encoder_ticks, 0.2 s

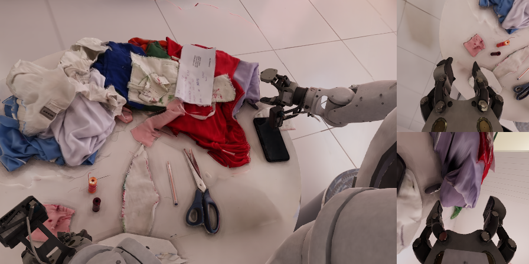R joints -38 -45 -14 -60 -106 31 -1, 485 -247 65, 77 47 -43, 37 24 90, 100. L joints 149 -38 -108 -124 19 35 -14, 222 463 168, 52 24 -82, 42 -91 0, 41. Camera 62 462 822, 36 -46 -81, -44 -85 28
1611,1534,1887,1364,840,2399,2034,100,3743,1620,818,639,2269,2445,1886,41

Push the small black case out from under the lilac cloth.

1602,1512,1889,1393,847,2403,2024,100,3743,1620,818,639,2269,2445,1886,42
